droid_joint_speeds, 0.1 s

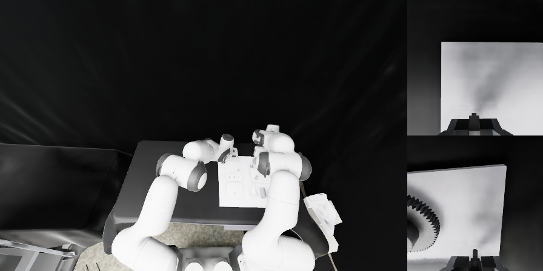R joints -12 53 -8 -80 0 101 33, 573 -455 40, -52 6 -85, -11 -99 0, 10. L joints -24 49 -11 -91 12 138 6, 578 -131 37, 0 1 -100, -3 -100 -1, 8. Camera -77 38 1089, 66 -2 -75, -2 -100 1

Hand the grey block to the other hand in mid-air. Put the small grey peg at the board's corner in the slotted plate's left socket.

[0.00, -0.15, 0.01, -0.06, 0.05, -0.11, 0.09, 1.00, -0.14, -0.18, 0.03, -0.12, 0.04, -0.23, -0.16, 1.00]
